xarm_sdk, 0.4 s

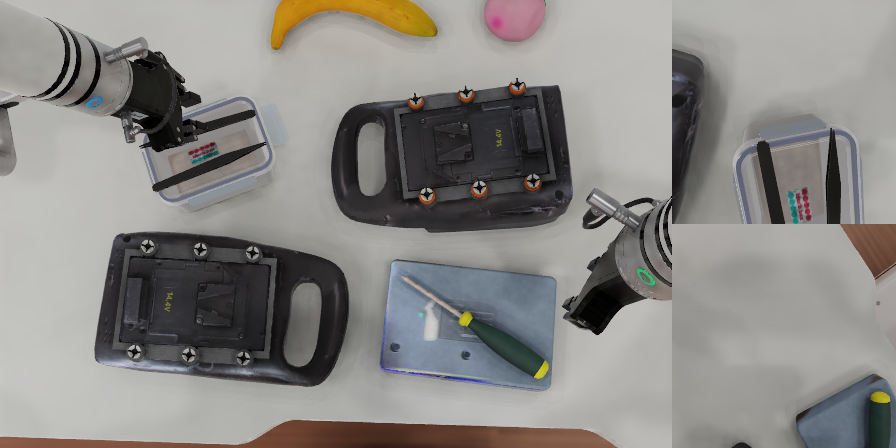R 264 -154 170, 5 7 -100, -83 56 0, 34. L 441 203 118, 21 -27 -94, 96 24 15, 24. Camera 139 9 800, 27 7 -96, 2 -100 -7
right.set_servo_cartesian([263.7, -153.6, 169.5, -179.9, 4.8, -124.0])
right.set_gripper_position(455)
left.set_servo_cartesian([440.9, 202.8, 118.1, 170.9, 17.8, 101.3])
left.set_gripper_position(320)

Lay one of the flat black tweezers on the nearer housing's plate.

right.set_gripper_position(463)
left.set_servo_cartesian([445.2, 202.3, 115.8, 179.8, 19.7, 107.4])
left.set_gripper_position(309)
